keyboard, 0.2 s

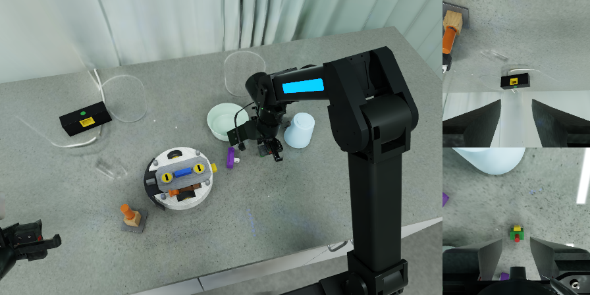R 123 678 413, 0 100 0, 25 0 -97, 37. L -335 500 138, -12 71 70, -98 0 -17, 36. Camera 713, 1 85 52, 100 -1 0

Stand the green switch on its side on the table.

R> f10 s1 x1
